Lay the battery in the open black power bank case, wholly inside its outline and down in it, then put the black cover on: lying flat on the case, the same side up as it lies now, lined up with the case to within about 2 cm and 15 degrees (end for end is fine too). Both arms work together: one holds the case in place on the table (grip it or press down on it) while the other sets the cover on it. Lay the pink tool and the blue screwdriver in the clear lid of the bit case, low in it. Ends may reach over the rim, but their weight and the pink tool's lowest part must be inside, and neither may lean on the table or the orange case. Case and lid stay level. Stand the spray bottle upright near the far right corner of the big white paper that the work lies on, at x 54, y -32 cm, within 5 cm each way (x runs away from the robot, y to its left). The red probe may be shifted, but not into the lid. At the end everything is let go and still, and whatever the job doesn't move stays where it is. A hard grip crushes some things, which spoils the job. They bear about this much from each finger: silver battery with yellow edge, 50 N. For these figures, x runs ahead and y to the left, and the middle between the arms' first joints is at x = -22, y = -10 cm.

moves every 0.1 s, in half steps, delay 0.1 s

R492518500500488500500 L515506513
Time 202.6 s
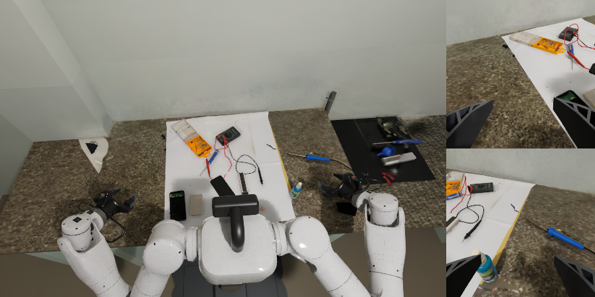C557 R604732365465557575591500542080e604702243 L396733351523558578596501471081e421735246

R484536499498474498500 L532512526498502500500
R472562496494458498500 L557522544498504500495e494496500
R464580496494444498500 L573528558498506502495e490496505
R464588496494440498494 L592536566494508502492
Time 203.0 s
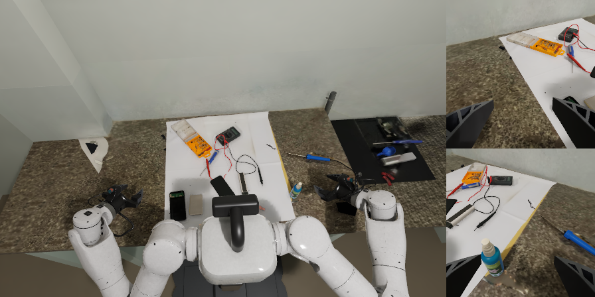C557 R600740364449558564578499563080e609700248 L403737358523559577596501471078e420736247

R464588496494442498494 L600534574496510502495
R470572496494454498495 L603532578496510502493
R478554499494466498500 L603532578496508500495
R490526499498484498500 L608544575492510502493
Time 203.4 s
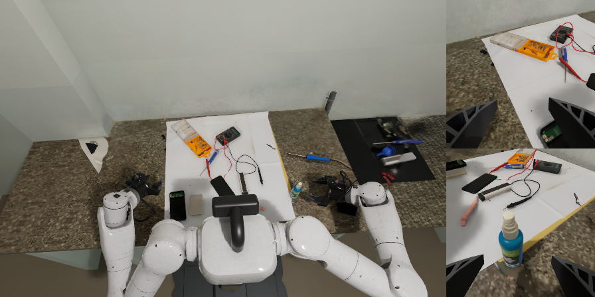C557 R593756363431561539549500587074e619698263 L421743374525561575594501467069e414736254

R498508500 L612550575492512502495e413466585
L612544577494512504493
L601536578496510504495
L601526580498510502493e474510633
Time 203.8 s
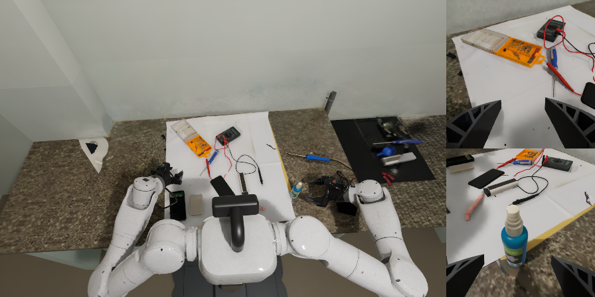C557 R592758363430562535545500589073e621698266 L442753389529565570593500462060e400731271

L599526582498508502495e492512636
L597524586498508502493
L601522586500508502495
L593518580500508500494
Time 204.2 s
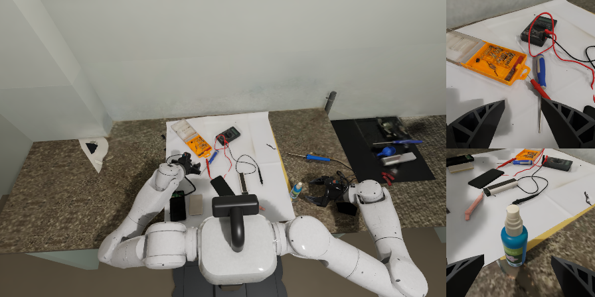C557 R592758363430562535545500589073e621698266 L462762405531569566591500458052e400735296

L588516571498508500500
L565512556e533500576
L552508541
L523504523
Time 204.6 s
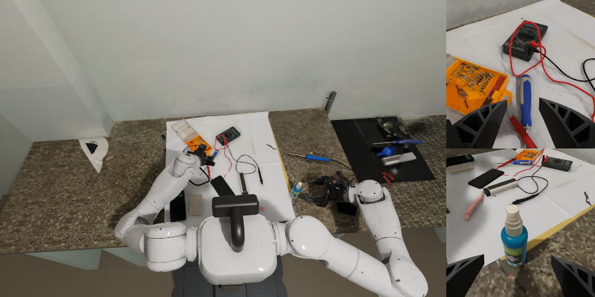C557 R592758363430562535545500589073e621698266 L477766417533570564589500454047e408738313

L510498509e501494512
hold
hold
hold
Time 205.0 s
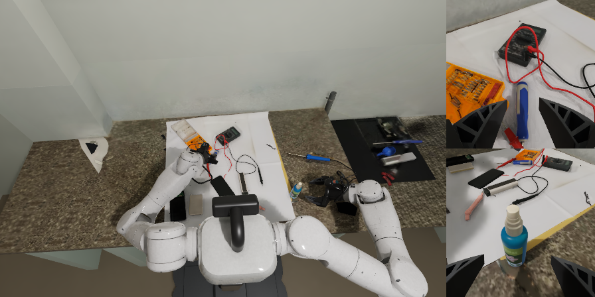C557 R592758363430562535545500589073e621698266 L480766419533569564589500454047e409737317

hold
R490506503 L502514506502502498492
R478514507 L505528510506502496492
R461526510498498500492 L507548516510502497485
R453534511498498500492 L513564521512502495488e492494500
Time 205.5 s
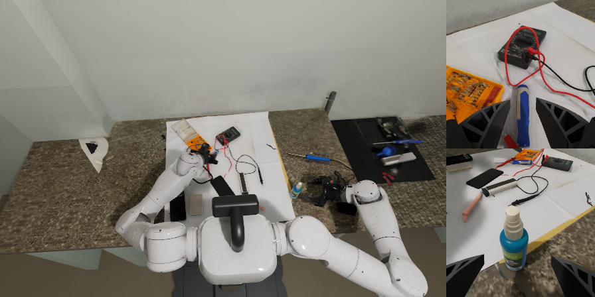C557 R589760364430562536545499589072e621698267 L481769421535565567588500453038e408737316

R455534513500498502490 L507562512506502496492e496496504
R459532514500498502493 L502548508
R469524512498498500493 L502528508
R475518509 L506518504
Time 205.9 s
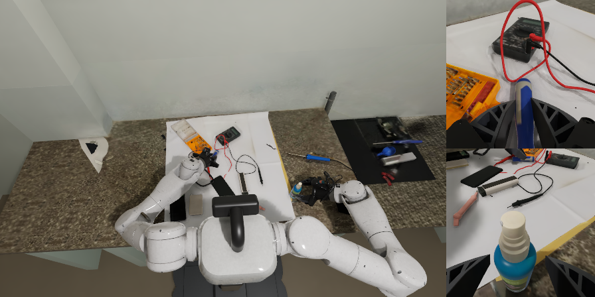C557 R581767368430561536545500589060e623698271 L482780424538562569588500452027e408737316

R488510503500500500466 L504506502500500500481
R496504500500500500468 L504502502500500500481
R500500500500500500481 L502500500500500500487
R500500500500500500488 L502500500500500500487
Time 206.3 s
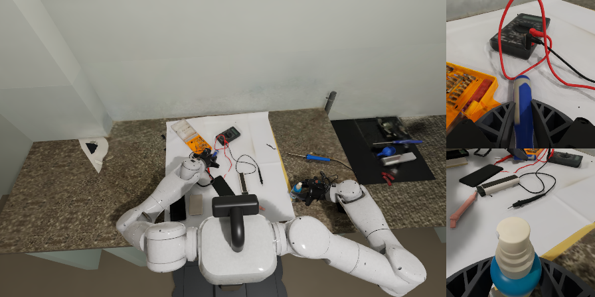C557 R579769368430561535545500589037e624698273 L483781425538562569588500452022e409737316

R500500500500500500488 L502500500500500500487
R500500500500500500488
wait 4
R500488504 L500490500506500498490
R499478510 L498482498510500495490
R492462536500502500490 L492472496519494491490
R487452555500506500490 L486462495525486489490
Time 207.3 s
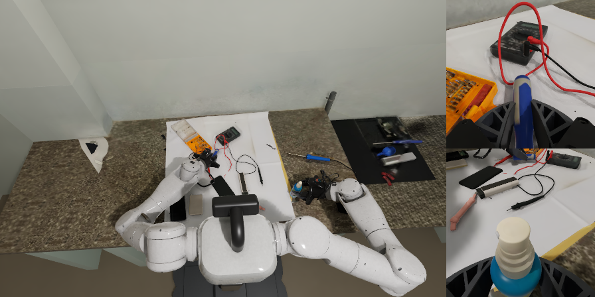C557 R578765371430562535546501589037e624698276 L482777425538554575589500454022e408738313

R474462593502510500490 L482462499529470488490
R467480618502514500490 L478460507533458486490
R460490624500514500490 L500476528521472489490
R460492624500514500490 L513488555510486495490e557534521
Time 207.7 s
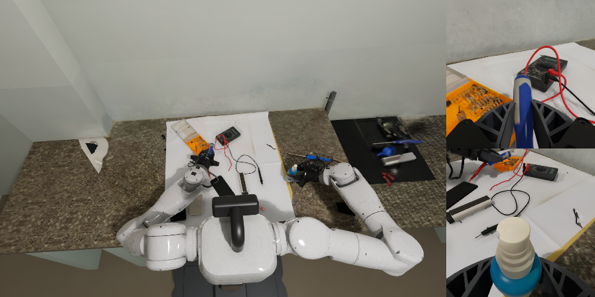C557 R573760390433561543554500584037e627696289 L479770427524536590597501474022e411742308

R460494624500516498490 L510480575510490497490e560526538
R462496624498518498490 L511482577508492496490
R462500624498520498490 L504478568496490500490
R462504624498522498490 L500474560484488501490
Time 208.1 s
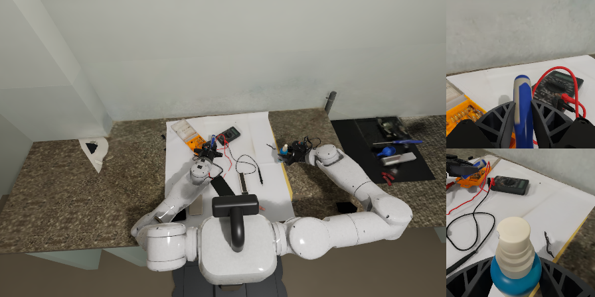C557 R566758417440561552566500575037e625689313 L480768441517532593598501481022e421746315

R460506624498524498490 L459470554482478501490
R460506626500528498490 L419476545482470501490
R460510624500532500490 L394486534484466499490
R458510624500534500490 L388490527486464497490e531504514
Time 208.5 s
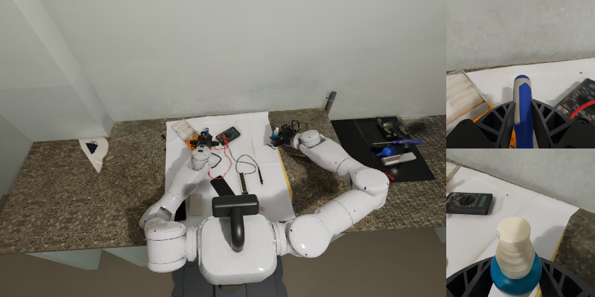C557 R559759447455562565582501557037e613687338 L466765451498546589600501502022e429745325

R458512626500536500490 L382496525484462497490e535504518
R456512628500536500490 L384500523484462493490
R459512616500532500490 L404504532486472493490
R462508606500530500490 L421510541486480495490
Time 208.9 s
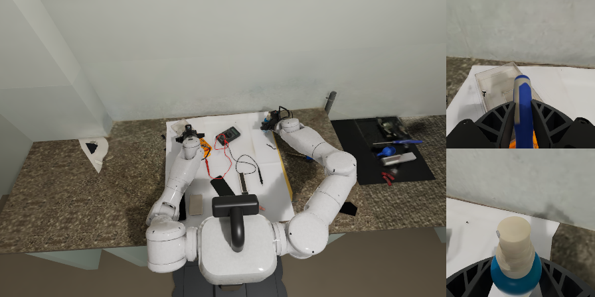C557 R553762469472562573593500536037e597691354 L445765455479555581597501525022e433744329

R473506581500524500490 L452514539486488495490
R476504559500518500490 L474510534490494495490
R490504529500510500490 L491504519
R493502510 L496498506
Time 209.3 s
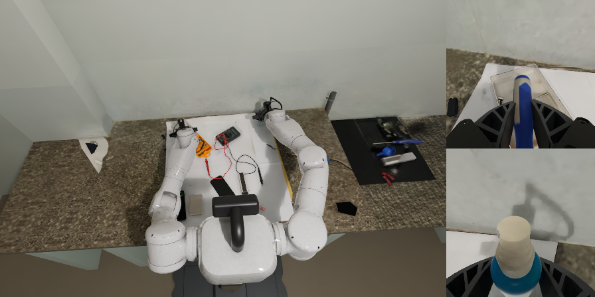C557 R548763484484562577598500521037e579696363 L436768462475563574595501532022e435739336

hold
hold
R494500498
R496500498
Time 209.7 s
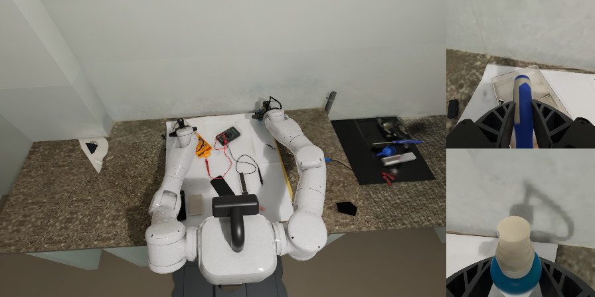C557 R548763485485562577598500520037e577697363 L436768462475563574595501532022e435738337

hold
hold
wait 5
R498506504 L493508512498500500490
R500512508 L487518523496502498490
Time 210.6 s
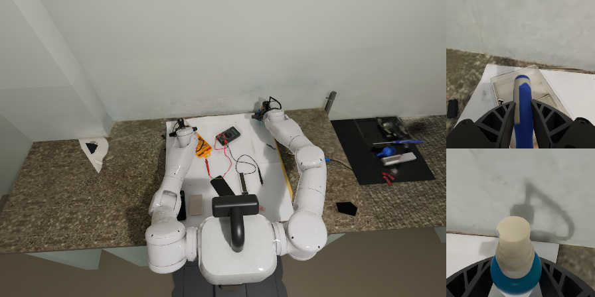C557 R548763485484562577598500520037e577697364 L436769463475563573595500532022e435737338

R497520512 L478530539494500500490
R497524514 L469536548494500500490
R498522508 L478534539
R500518502 L483528523
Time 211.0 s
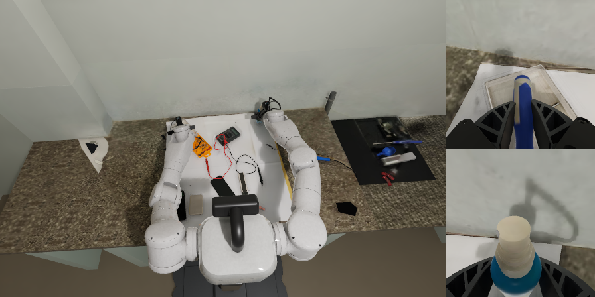C557 R548767487484562577598501520037e572700364 L432776470477566571595499531022e436731344

R500514500 L495524510
R500512500 L498516504
R498506500500498500523 L500506502498500502514
R498504498500500500523 L500502500498500502507
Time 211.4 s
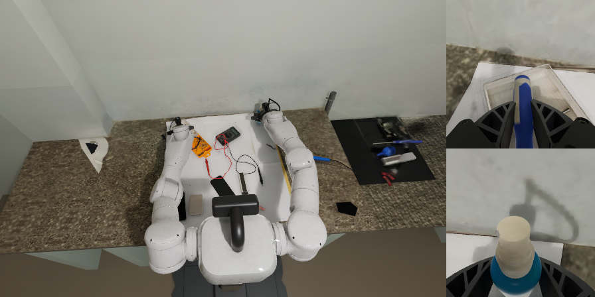C557 R548768488484562577598501520041e570702365 L430780472477567571595500531023e438728346

R500504498500500498516
R500504498
hold
hold
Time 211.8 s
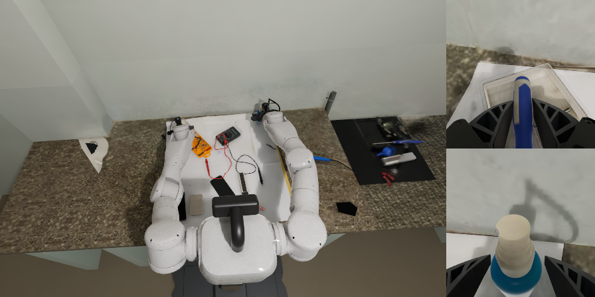C557 R548769488484561577598500520059e571702364 L430780472477567571595500531028e438728346

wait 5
R503492490 L502490496
R505484478 L502478492
R508464464500498502509 L505462484
R509454452498496502509 L506452474500502498500
R518456435492474500509 L523444445500524498500
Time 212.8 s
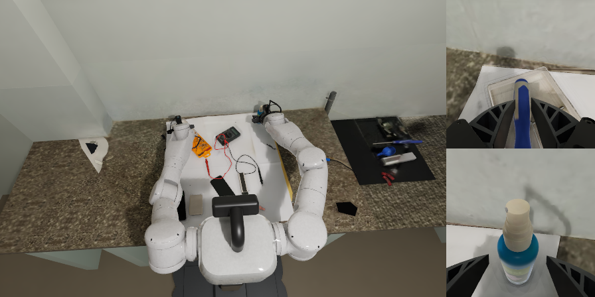C557 R549766481484563576598499521065e581697362 L431774470477567570595501531028e435731344

R525464421486452497506 L535442418500542498500
R542476426482446493500 L534450400500552500500
R538486434483444489500 L539456392498560500500
R538488440485444487500 L541462388498562502500
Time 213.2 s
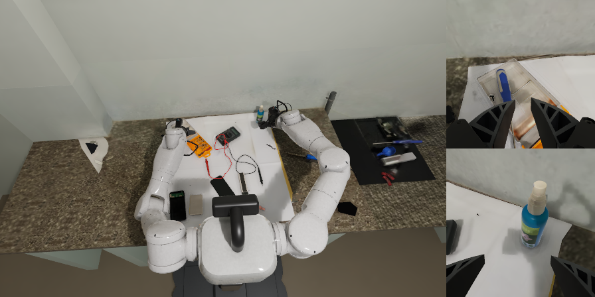C557 R552761465461571559584501554072e595688356 L441762453502568574600499498028e420735331

R540488440487444485500 L543466390498560504500e378428435
R537488444489444483500 L551478393496560506505e393412447
R533490444489444481500 L550480401498560508505
R531490444491444479500 L560488407500562506500
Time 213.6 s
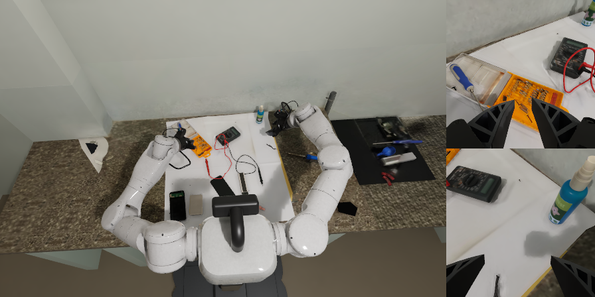C557 R559759451450581530552501585073e594684356 L454756431535569563588499453031e399723319

R531488444495442480500 L570496410500562504500
R532488442497442480500 L577506412498562504500
R532488442497444480500 L585510415500562504500
R530488442499442480505 L591514417500562504500
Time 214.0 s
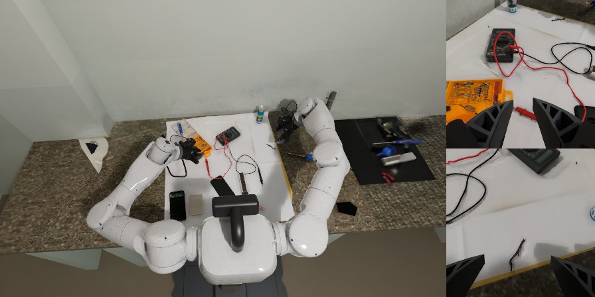C557 R566758437455589504510500599073e591681358 L471756411558571540557500418033e392714317

R528490440503440480505 L595516418500562504500
R528490438505442480500 L597516420500562504505
R528488436505442480500 L597516418500562504505
R526488437509440483500 L599514418500562502500
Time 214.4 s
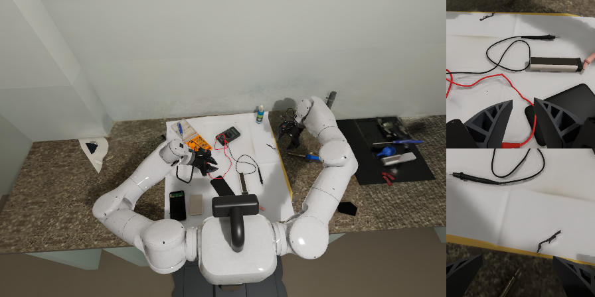C557 R572757424472595490466500594077e594674354 L490761393568573510514500401036e397713325

R526490437511440485500e533444456 L599514418500564502500
R524490439511446487500e533448454 L599516418502564502500
R525492443511452487500 L599516418502564502500e582522565
R516494459508464492500 L591514423500558502500e585518559
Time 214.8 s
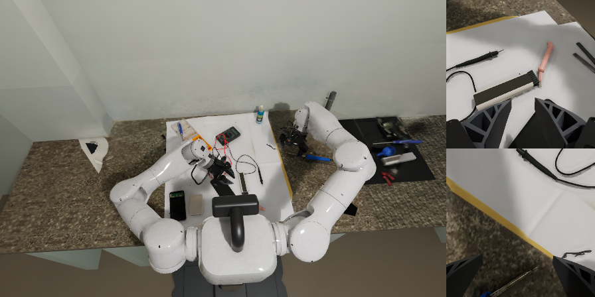C557 R578756412489599489430500572077e601665346 L510764376563575479468500405037e408714338

R510494469506474496500 L586512429500552500500
R503494486504486498500 L563510446502540502505
R498496496 L549506459502530502505
L523504481500516500500
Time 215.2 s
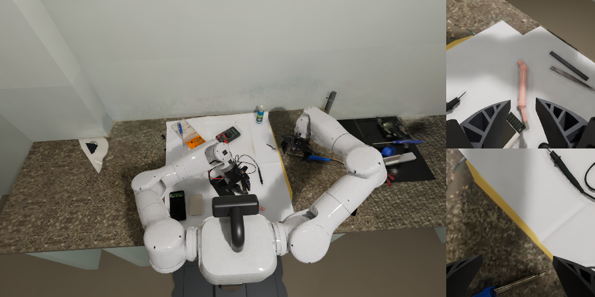C557 R580755407494599491420501560077e605663341 L525767363552576460438500421040e423716348

R500496502 L508500494e508490508
R500496502 Le498490504
hold
hold
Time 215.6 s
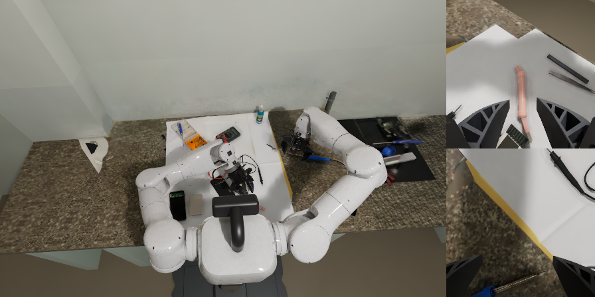C557 R580755407494599491420500559077e605663341 L527767361550576457434500425042e426715350

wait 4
L504514496498500498495
L508526492498500498495
L513546487496500496487
L517558485494500494489
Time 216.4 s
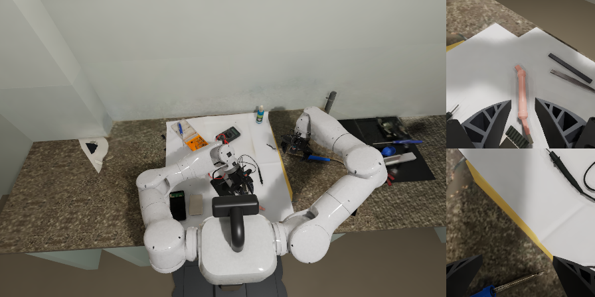C557 R580755407494599491420500559077e605663340 L528771361551574457435501424035e426717349

L513556485494500498493e512516497
L511542487e510508501
L506526492
L504518496
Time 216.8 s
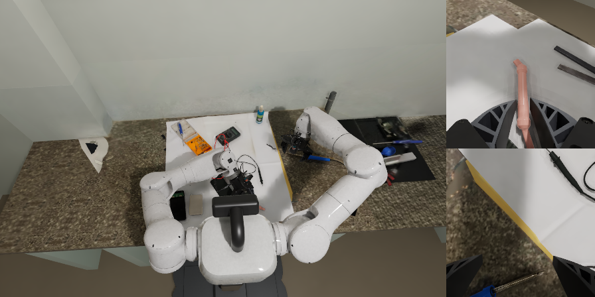C557 R580755407494599491420500559077e605663340 L530780359553572455435500424026e428720348

L502510498500500500474
L502504498500500500474
L502502498500500500487
L502502498500500500487
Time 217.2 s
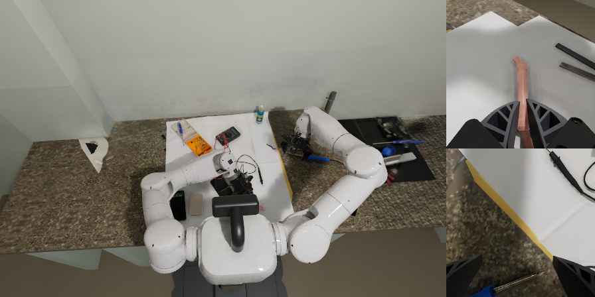C557 R580755407494599491420500559077e605663340 L530782358553572455435500424014e429721348

L502502498500500500487
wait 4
L500490500
L500476500
L496452506500498500490
L491434511502494498490
L466436540502474496490
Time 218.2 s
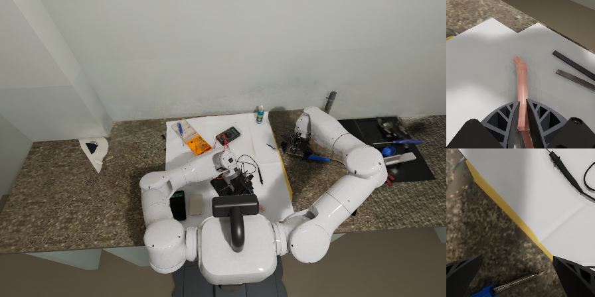C557 R580755407494599491420500559077e605663340 L530776358553572455436499423014e426719347

L440444563502456496490
L419460581504444498490
L413470581502440498490
L409476581502440496490
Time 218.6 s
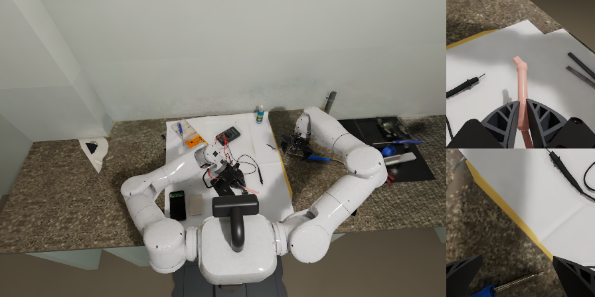C557 R580755407494599491420500559077e605663340 L518767372565572477464502407014e412716340

L411478581504440496490
L411478579502440498490
L411478577502440498490e460508435
L411478579504440498490e469514442
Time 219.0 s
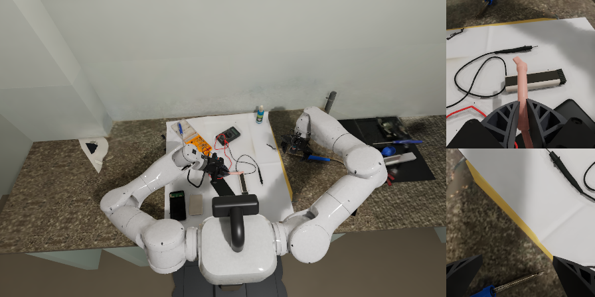C557 R580755407494599491420500559077e605663340 L500762389570571510509505401014e399715327

L413478575502442498490
L413478575502442498490
L415476579504440498490
L417482577502442500490
